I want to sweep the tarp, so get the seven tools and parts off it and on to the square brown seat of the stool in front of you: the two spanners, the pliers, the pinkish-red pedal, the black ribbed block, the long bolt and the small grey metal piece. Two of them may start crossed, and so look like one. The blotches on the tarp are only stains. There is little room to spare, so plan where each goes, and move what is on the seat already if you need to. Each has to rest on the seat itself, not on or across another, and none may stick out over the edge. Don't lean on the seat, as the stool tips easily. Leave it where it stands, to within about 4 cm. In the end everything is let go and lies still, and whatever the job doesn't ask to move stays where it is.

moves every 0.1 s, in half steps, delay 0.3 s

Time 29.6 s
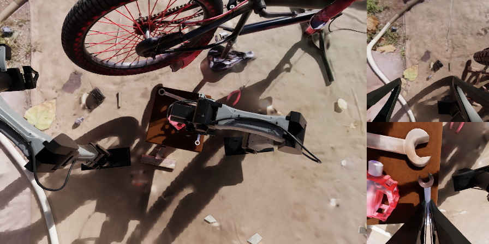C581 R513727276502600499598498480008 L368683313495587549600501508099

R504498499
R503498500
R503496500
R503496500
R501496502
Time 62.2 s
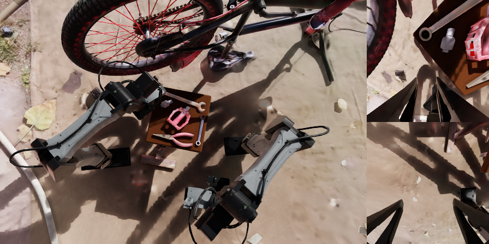C581 R521704212487598487512515598097 L460717296506598520565511425036

L433566517518468500500
L435568513520468499500
L437570511523468499500
L440566506520472502500
L438570507520470499500
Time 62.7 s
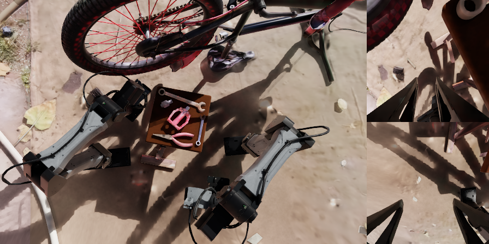C581 R521704212487598487512515598097 L449730300506594533579516441036

L440572509522470498500
L441568505519472497500
L443570506516472497500
L442572512516470494500
L442574509513470494500
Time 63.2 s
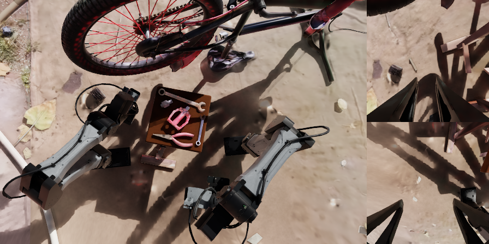C581 R521704212487598487512515598097 L441744301507587548589517457036

L439574514506470495500
L441572523499470493500
L444576526492472491500
L451576525481478490500
L461566528475482489500
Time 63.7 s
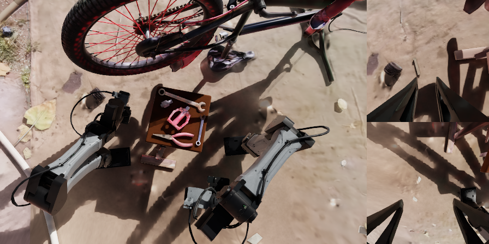C581 R521704212487598487512515598097 L432756307504578562597513478036

L474546535478486490500
L487518547489492491500
L493512545495494491500
L494514536496494495500
L493518529495496497500
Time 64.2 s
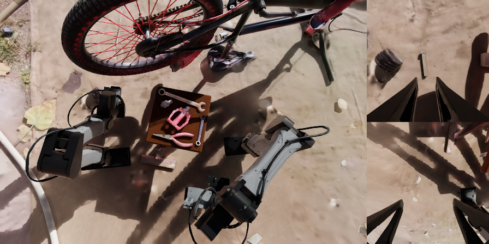C581 R521704212487598487512515598097 L422770312499586551600505494036

L490514529497494497500
L489512527
L491510526499496498500
L491512523497496500500
L492512525497494500500
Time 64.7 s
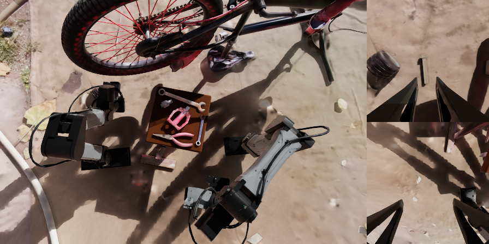C581 R521704212487598487512515598097 L421774317501588547600501497036

L491510521
L491504518
L493500516
L493500516
L493500514
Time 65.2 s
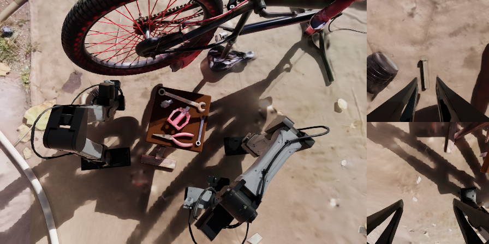C581 R521704212487598487512515598097 L421776319501590544600500499036

L493500514
L495500512
L496500508
L497500503
hold
hold
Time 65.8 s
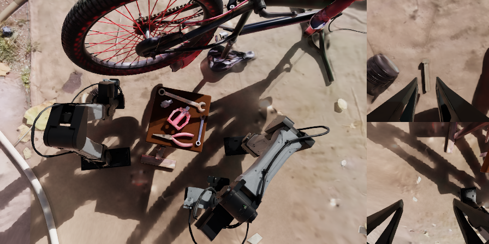C581 R521704212487598487512515598097 L420776320500589545600500500036

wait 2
L498510504500496500500
L499520508500492500500
L500528503499492498500
L499528498
L499526496
L498524491
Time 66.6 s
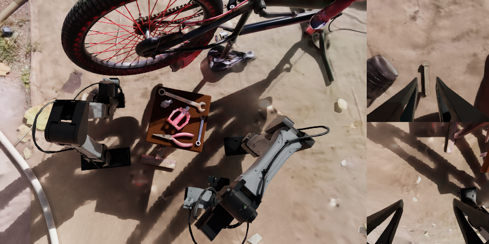C581 R521704212487598487512515598097 L420778322500589546600499502036

L499522490
L498518488
L497518487
L498520488
L498516486
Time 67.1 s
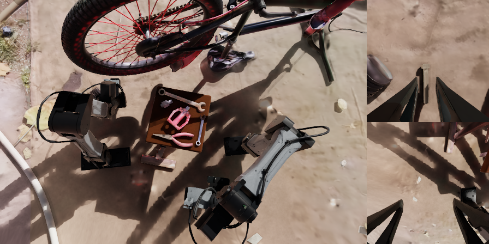C581 R521704212487598487512515598097 L421782323500589547600498504036

L498512486495500504500
L498508488
L497506487
L497506487
L498506488
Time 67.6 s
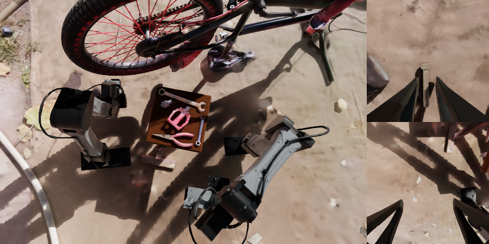C581 R521704212487598487512515598097 L420784323500589546600498504036

L498506488
L498506488
L498504488
L499504490
L501504492
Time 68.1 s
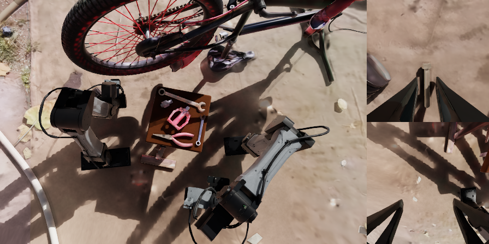C581 R521704212487598487512515598097 L420785323499589546600499505036

L502502496
hold
hold
hold
L502504499
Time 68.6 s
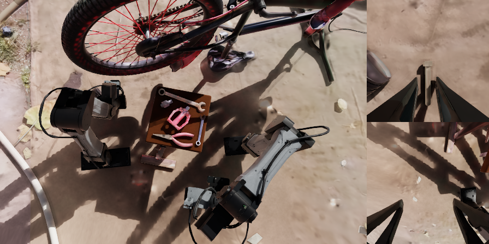C581 R521704212487598487512515598097 L420785322498589545600499505036

L502508499
L500508500500500500465
L500504500500500500465
L500504497499500498489
L500502497499500498492
L500502497499500498492
L500502497499500498492
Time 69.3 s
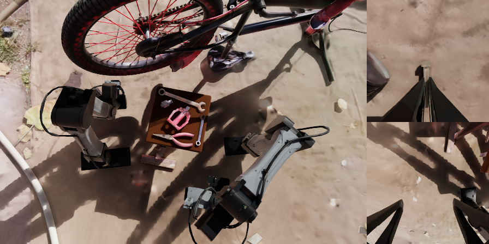C581 R521704212487598487512515598097 L420786322498589546600500505010

L509478482
L514452467500502497492
L530424446503502495492
L542408441512502493492
L552398444516500492492
L550396445514498491492
L552388462514494491492
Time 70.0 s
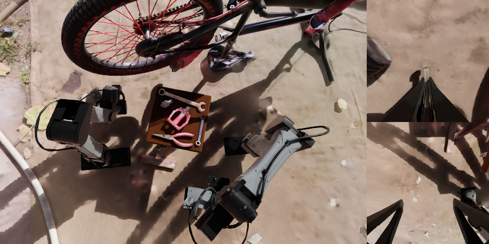C581 R521704212487598487512515598097 L423780312500591541600499502010

L553382476515492490492
L560366500518490490492
L565350519521488488492
L566348523518488487492
L565350521515488487492
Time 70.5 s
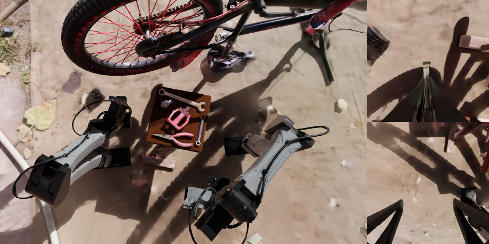C581 R521704212487598487512515598097 L433762295504592539600497496010

L569354520514488488492
L572358518512490490492
L578364513512490490492
L582370507512490490492
L591378502514490491492
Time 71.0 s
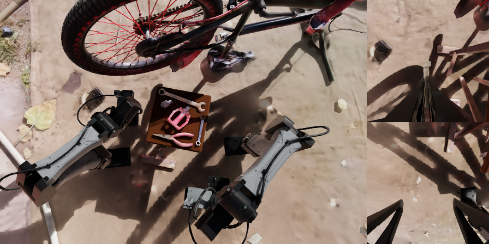C581 R521704212487598487512515598097 L447736295506591541600495495010

L597388497512490493492
L593410495513490494492
L584426495515488493492
L575438492513488494492
L576446491512490495492
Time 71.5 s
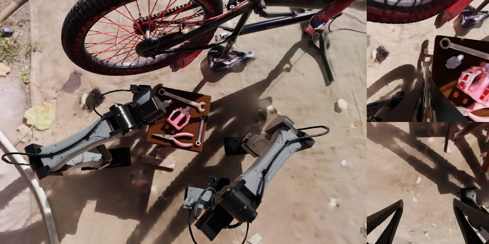C581 R521704212487598487512515598097 L466716293507591542600496494010

L579454491510490494492
L582462489510492494492
L580472490509492495492
L582480489507494496492
L580488490507494496492
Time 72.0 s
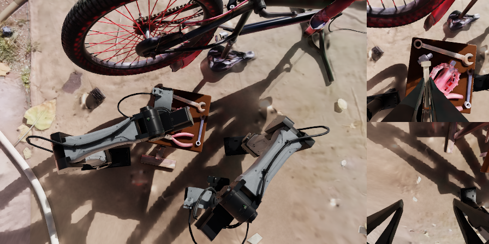C581 R521704212487598487512515598097 L484710288504590544600498495010

L578500490506496498492
L572510492506496498492
L565512493506496498492
L540500498506498498492
L527502501506498495492
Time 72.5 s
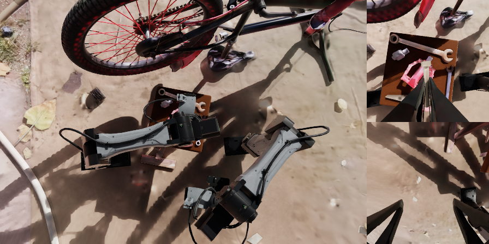C581 R521704212487598487512515598097 L502713284502590544600500496010

L518502506506498495492
L517510504506498495492
L514518504
L505514503
L501512504
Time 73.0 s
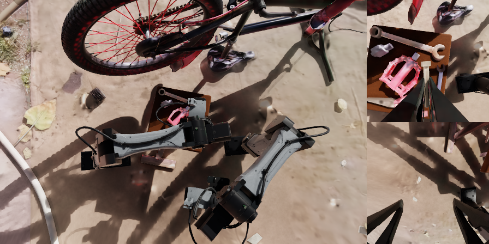C581 R521704212487598487512515598097 L509719283501590544600500497010

L501510504
L498512504
L498512504
L498510504
L498508504
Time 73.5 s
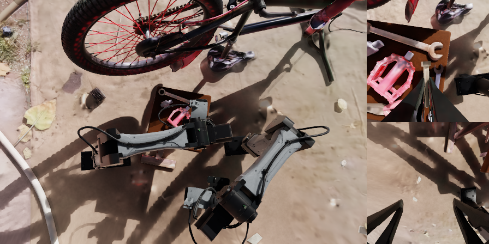C581 R521704212487598487512515598097 L511723283501590544600500498010

L498502504
L497496505
L499492506
L499492506
L499492506
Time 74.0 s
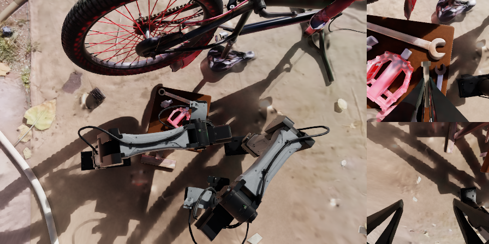C581 R521704212487598487512515598097 L511726283501590544600500498010

L499492506
L499494506
L500494503
L498496501
hold
hold
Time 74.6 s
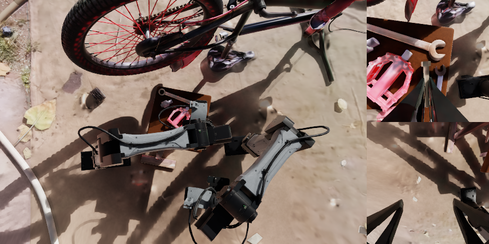C581 R521704212487598487512515598097 L511726283501589545600500498010

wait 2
L500496500
L500496500
L500496500
L500496500
L500496500
L500498500
L500500500
L500500500500500500514
L500500500500500500510
L500498500500500500506
hold
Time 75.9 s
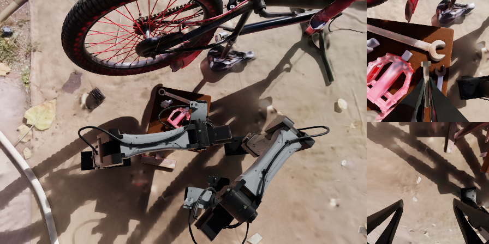C581 R521704212487598487512515598097 L511726283501589546600501498011

hold
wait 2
L500480500
L498462501
L490434503499498496500
L482416507499496490500
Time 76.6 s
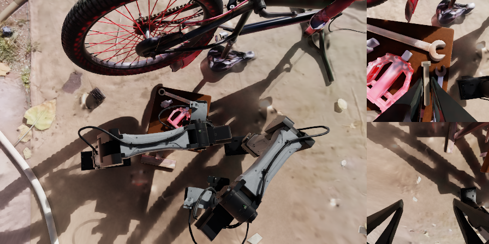C581 R521704212487598487512515598097 L510726283500589546600501498019

L459420513500490484540
L444426518500488479540
L427438519499484480521
L440468516497488490500
L439492512494486492500
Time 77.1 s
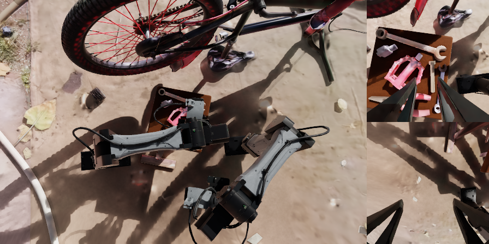C581 R521704212487598487512515598097 L506715283502589546600498499049

L429506512492484491500
L418504514490480485500
L438496510492484484500
L441506508490484482500
L438524507489482483500
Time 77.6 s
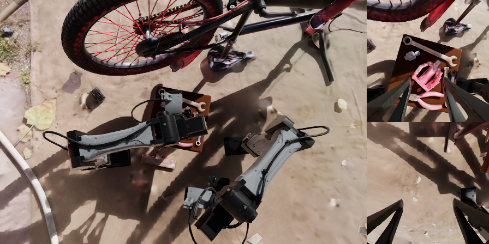C581 R521704212487598487512515598097 L491708287506588547599489508062

L421534509486478483500
L447522502488484486500
L450528503489484483500
L449540504487482482500
L429550505485478482500
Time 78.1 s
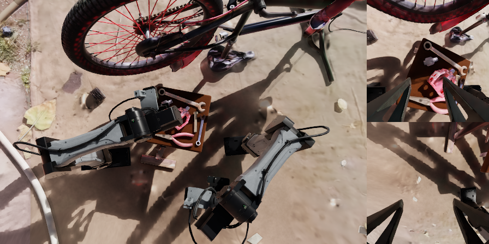C581 R521704212487598487512515598097 L476708290511588547595477522062

L453534500488486486500
L455536499488488486500
L453546503487486485500
L436556504486484483500
L456542500488492486500
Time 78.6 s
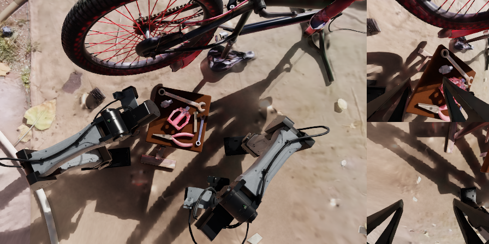C581 R521704212487598487512515598097 L463713292515587546587466535062

L457544499487498487500
L454548502488498486500
L442556502488498486500
L463542497491504489500
L467544499491508489500
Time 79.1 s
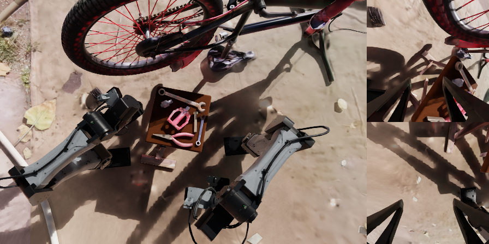C581 R521704212487598487512515598097 L450721295518587546577458549062

L463548505493506488500
L448556507491506486500
L469542500493512488500
L474540503494516490500
L469542510495514488500
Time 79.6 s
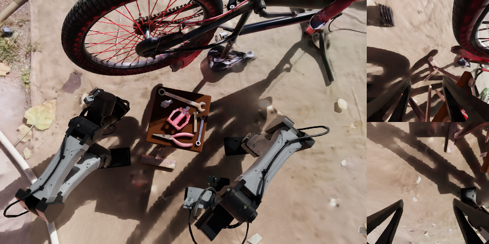C581 R521704212487598487512515598097 L436729298520586547567453557062

L456552513494512490500
L474544506492516491500
L476542509491518492500
L470542520491514492500
L457550523489510493500
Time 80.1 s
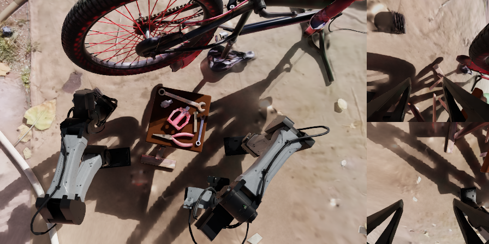C581 R521704212487598487512515598097 L424738301520586547563452562062

L473540515492512494500
L473536520489512496500
L464536532486510499500
L451538544483506501500
L461520543490506503500
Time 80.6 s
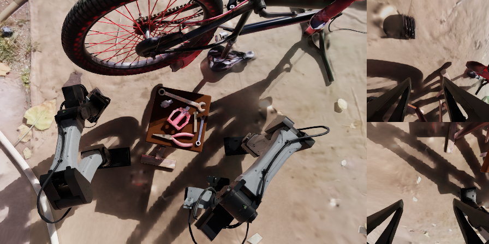C581 R521704212487598487512515598097 L414747305520590539562458566062

L454516551489504509500
L445522556485502513500
L441530557479500515500
L441532554477500519500
L443532550477498519500
